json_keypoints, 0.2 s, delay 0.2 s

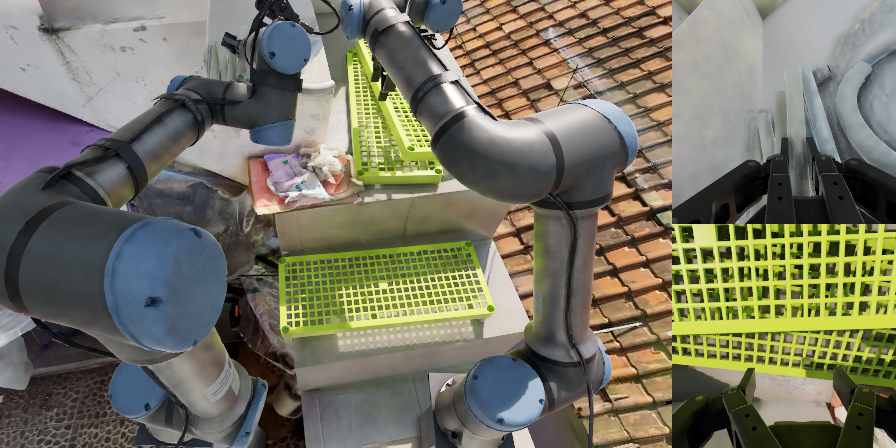R 706 -112 389, -3 15 -99, -98 -20 0, 75. L 639 194 519, 74 43 -52, 7 -82 -57, 19. Camera -153 -29 1019, 57 2 -82, 3 -100 0
{"right": {"points": [709.9, -129.9, 507.4, 752.4, -102.8, 388.5, 659.1, -121.7, 389.0]}, "left": {"points": [550.5, 142.2, 580.7, 640.9, 177.8, 507.7, 638.1, 209.3, 529.7]}}

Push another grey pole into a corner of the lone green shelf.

{"right": {"points": [709.9, -129.7, 507.4, 752.5, -102.7, 388.5, 659.2, -121.8, 388.9]}, "left": {"points": [532.5, 120.6, 627.2, 622.3, 163.7, 559.5, 620.8, 180.2, 571.1]}}
